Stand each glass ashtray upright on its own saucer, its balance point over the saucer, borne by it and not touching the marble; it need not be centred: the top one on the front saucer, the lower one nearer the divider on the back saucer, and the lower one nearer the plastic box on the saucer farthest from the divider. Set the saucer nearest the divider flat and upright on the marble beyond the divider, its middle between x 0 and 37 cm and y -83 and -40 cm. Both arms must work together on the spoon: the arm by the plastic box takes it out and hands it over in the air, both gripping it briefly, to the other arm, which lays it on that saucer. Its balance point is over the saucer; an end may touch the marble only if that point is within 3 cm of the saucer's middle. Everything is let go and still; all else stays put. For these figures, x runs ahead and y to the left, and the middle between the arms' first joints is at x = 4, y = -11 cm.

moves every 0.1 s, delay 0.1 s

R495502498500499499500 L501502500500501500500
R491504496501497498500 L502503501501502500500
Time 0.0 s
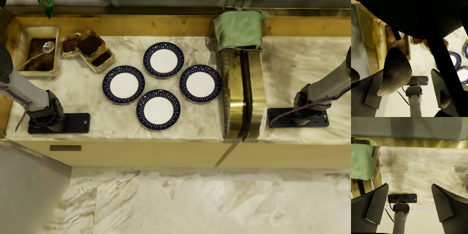C570 R605636392500588547600498502087 L383639386501590543600497503087

R482508493501495496500 L503506501501503500500
R476508489503493494500 L504506501502504500500
R473506486506493492500 L505506501503506500495
R474506486507494492500 L507505501505508500495
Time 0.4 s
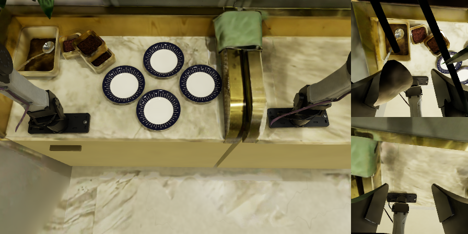C570 R598641390499590544599496512087 L383642386502591540600497503086

R477506488507495492500 L510504501506510500494
R478506491507496492500 L513504502508511499500
R479507492507497492500 L515504504508513498494
R480507492507497492500 L515505504508514498500
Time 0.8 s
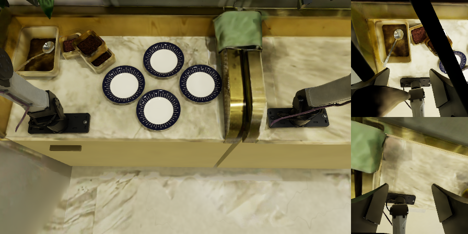C570 R587645386500588547596487524087 L384646386503591541600497498079

R481506491507498492500 L516506506508514498494
R481505492507498493500 L517507506508515498500
R481506491507498493500 L517507506509515498494
R481506491507498493500 L517507506509515498500
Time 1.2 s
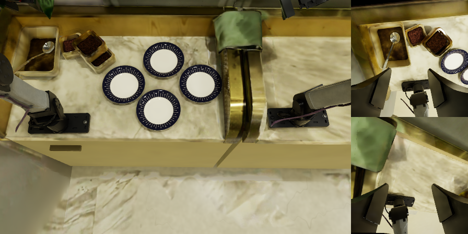C570 R578649383502587549592479534087 L387652387508590542599496488073

R481507490507498493500 L517507506510516498494
R481506490507498493500 L518508506510516498500
R481507490507498493500 L518508507510516498493
R480508490507497493500 L519508507510517498495
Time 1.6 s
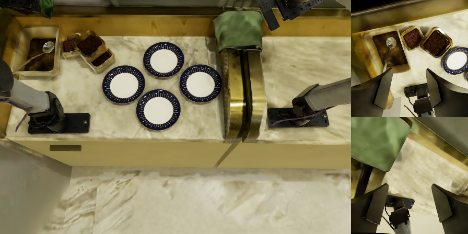C570 R569653379503585552586471542087 L390657387514589543597496478066

R479510489507497492500 L519509508510517497493
R478512488506496491500 L519510508510518497495
R476512487506496490500 L520510508510518497492
R476512486506496490500 L521510508511519497495
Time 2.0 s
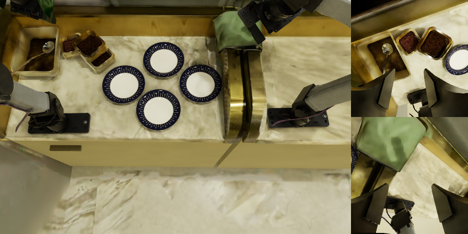C570 R559657374504583555578463550087 L393664388521587544594495466057

R475512484507495490500 L522510508511519497492
R476512482507494489500 L521510508511519497495
R476511480507494489500 L521509508511518497493
R476510479507494488500 L520508508511518497495
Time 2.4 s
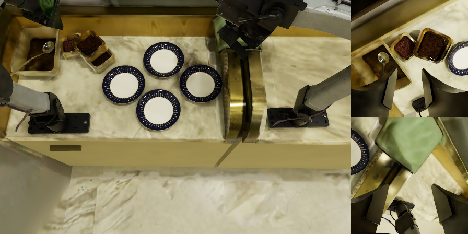C570 R547662367504581558568455558087 L397671389528586544588495453048

R485505486507496491500 L517503507510515497500
R485501486507496491500 L516500507510514497500
R483498484508495491500 L515500506509513497500
R482499483507494491500 L515501504508512497500
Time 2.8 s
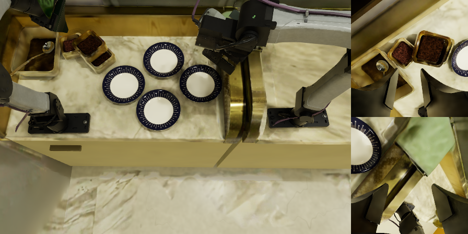C570 R537667361505579561558448563087 L399675390533583544583496444044

R482501481507493489500 L515501503507511497494
R483501482507493488500 L515501503507511497494
R485499484508493489500 L515500503506511497500
R485502483508492489500 L514500503506510497500
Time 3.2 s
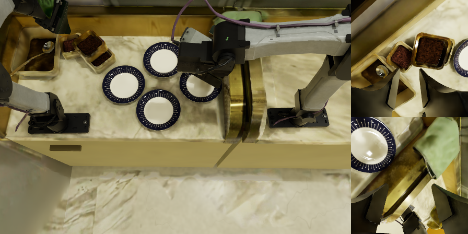C570 R527671353504577564547442567087 L401678391536582544579498439039

R486503482508491488500 L513500503506509497500
R487502484508492488500 L512500501505508497500
R489507482508491487485 L512500501504508497500
R491511482508490486485 L512499502504508497500
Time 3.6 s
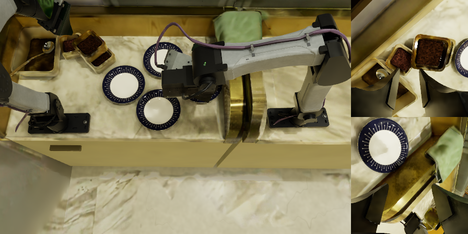C570 R518675346503575566535437570084 L402679391538581544577499436039

R496507487508492488491 L512499501504508496500
R498511486508491488478 L512501500503508496500
R499512487508491489478 L512501500503508497500
R499510489508491490487 L511501500503507497500
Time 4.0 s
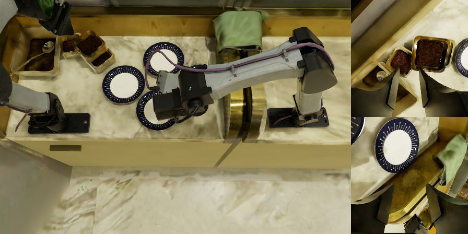C570 R515682339503573568522433571058 L403680392540580545575500434039

R499511491508491490480 L511501500502506497500
R500510494507492491481 L510500500502506497500
R501509496507493491488 L510500500502506497500
R503508497507493491500 L510500500502506496500
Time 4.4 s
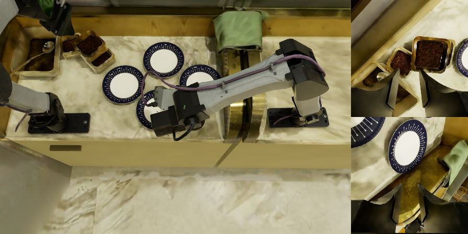C570 R513687334502572569514431571032 L403680392540580545574501433039

R504506498507494492500 L510500499502506496500
R505503501507495493500 L509500499501505497500
R506502502507495492491 L506500500501504498495
R507503503507495492491 L504500500501502499495
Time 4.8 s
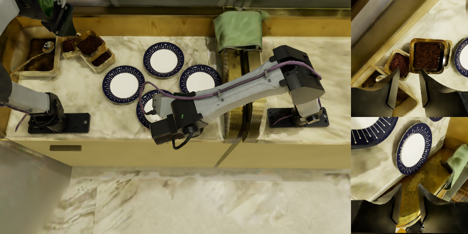C570 R511690331500572570510430571030 L405680392544578544571500430038

R507504502507495491494
R506505501507495491500 L501502500
R506503502507495491500
R506500503507496492500
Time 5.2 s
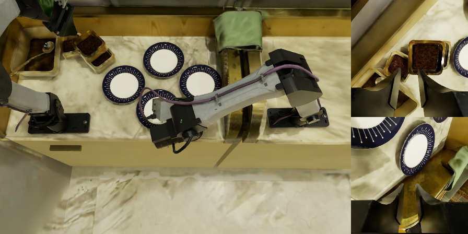C570 R511692330500571570507430571023 L406680392545578544570499428034

R506497505507496493500
R507496506506497494500
R507495506506497494500
R507495506506497494500
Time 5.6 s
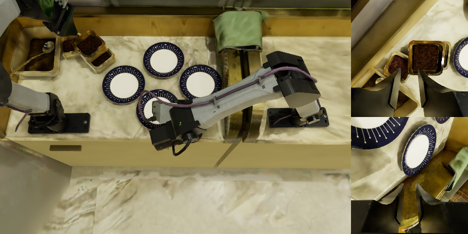C570 R511693330500571571506429571023 L406680392545578544570500428034

R507496505506497494500
R508497505505498494500
R508498504503499495500
R506498503502500496500
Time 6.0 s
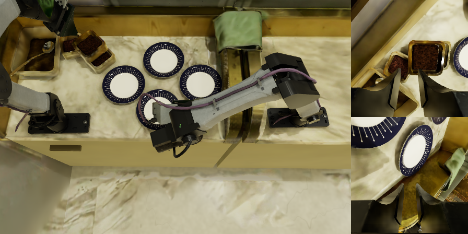C570 R512693331500568574502426568023 L406680392545578544570500428034

R503498501
hold
hold
R498499499
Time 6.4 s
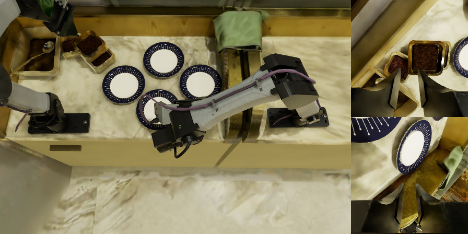C570 R513692331503566575499425566023 L406680392545578544570500428034

R498499499
R497499499
R498499499
R498499499
R498499499
R498499499
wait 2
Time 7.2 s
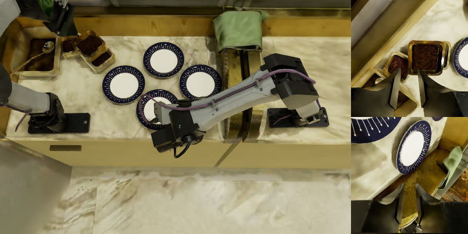C570 R513692331503566575499425566023 L406680392545578544570499428034

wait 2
R500508501 L501505502
R499515503 L504510504
R499527506 L506515506
R499540509 L507519508
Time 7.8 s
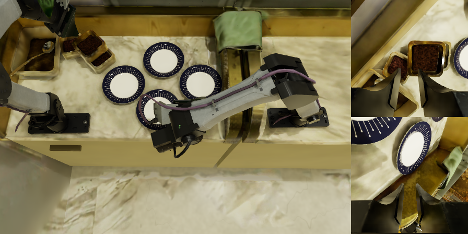C570 R513693331502567575500425567023 L407682392545578544570500428034

R499543511 L505519509
R496540514 L504518509
R494529516 L502515508
R494521517 L501513507
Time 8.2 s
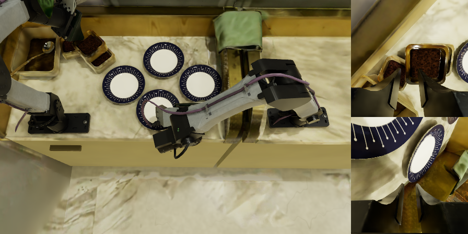C570 R513703333504567574498426567023 L409689393545578543570499428034

R496515516 L500510506
R497511516 L499508505
R498508514 L499507504
R499506513 L499506503
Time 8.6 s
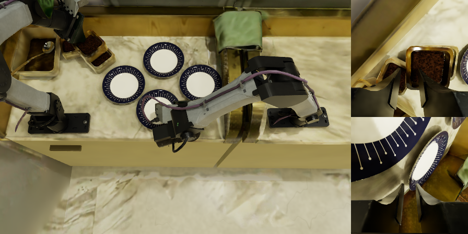C570 R513707337503568574499426568023 L409692394545578544570500429034

R499505511 L500506503
R500504510 L500505502
R499503509 L500504502500499500486
R500502508 L499503501499499500486
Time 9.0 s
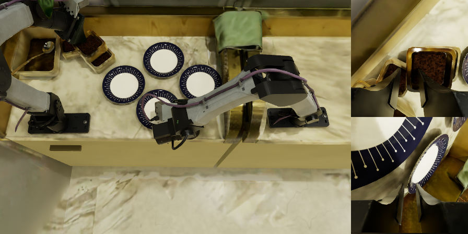C570 R512708338503568574498426568023 L410693394545578544570500429032

R500502507 L499502501499500500491
R501502507501500502495 L499502501
R501502507 L499502501
R500500505
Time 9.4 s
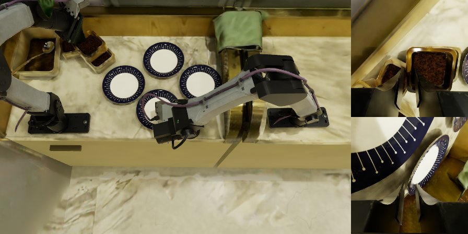C570 R513708339503567574498426567020 L410693394545578544570499429021

R497497503
R497497500 L500499502
R498498499 L500498502
R499498499499500502481 L500498502501500500479
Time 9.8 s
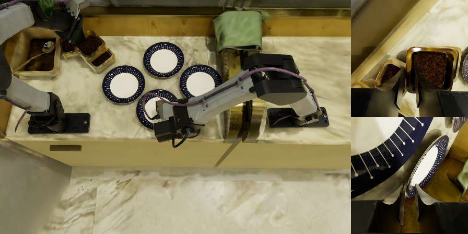C570 R513709340503566575498425566019 L410694394545578543570499429021

R499498499499500501481 L500498502501500500479
R500498499499500500489 L500498502501500500491
R500501498498500500490 L500498501501500500491
R500502498498500499490 L500498501501500500491
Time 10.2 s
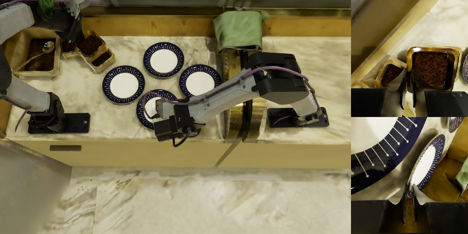C570 R512708341501566575499425566010 L409694394545578543570499429010

R501495498 L500493501
R500487498 L500489501
R500477498 L500484501
R501470498 L500480501
R501471497499501499492 L501480501
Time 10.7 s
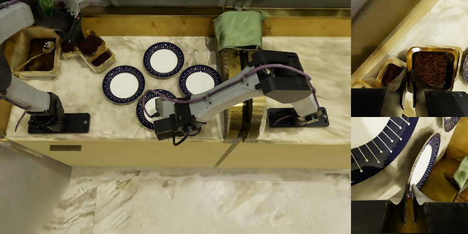C570 R512704341501566575500425566008 L409693394544579543571499429010

R502470498499501498493 L502478500
R503469498499501497495 L502476498
R504466501501500497495 L502475498
R505466502503500498495 L502475498
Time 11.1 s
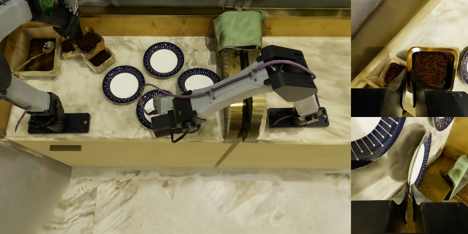C570 R511699339501569573501427569006 L409690395544579543571499429010

R505473503503500498495 L502479497
R505480504503500497495 L502482497
R504485503503500497495 L502484497
R504486503503500498495 L502483498503501499491
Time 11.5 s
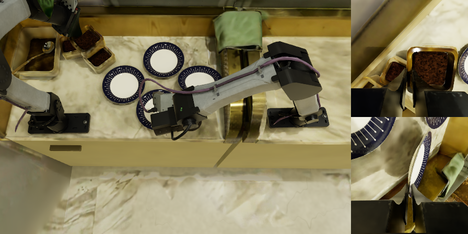C570 R511694339501569572501428569006 L409688395544580542571498429010

R503486503504500498495 L502483499504501499491
R502486503504500499495 L502483500504501499491
R502488503503500499495 L502485500503500499491
R502491503503500500495 L502491500
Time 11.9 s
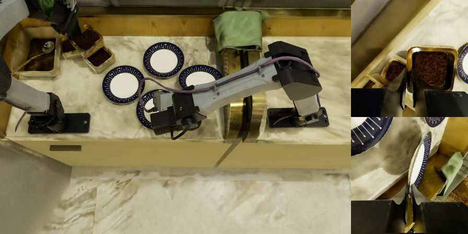C570 R512693339502569572500428569006 L409686395544579543571500429010

R501493503503500500495 L502497499
R500495502 L502501498
R499497502 L502501499
hold
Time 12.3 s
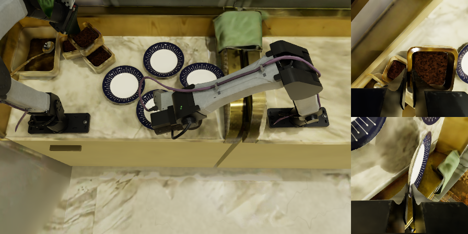C570 R512691340503568574499426568006 L409684395544579544571500429010

hold
hold
hold
hold
